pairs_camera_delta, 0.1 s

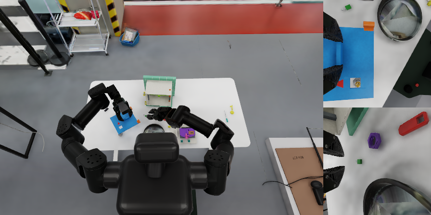R -95 47 1343, -61 3 79, -50 76 -41, 19. L -239 74 1273, 15 66 74, -85 47 -25, 44. Camera 1256, -1 -49 -87

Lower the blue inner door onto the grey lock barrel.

R: position x=+0 y=+0 z=+0 rotation rx=+0.1 ry=+0.0 rz=+0.0 grip=+1 | L: position x=+1 y=+11 z=-8 rotation rx=+0.1 ry=+4.2 rz=+8.5 grip=-44
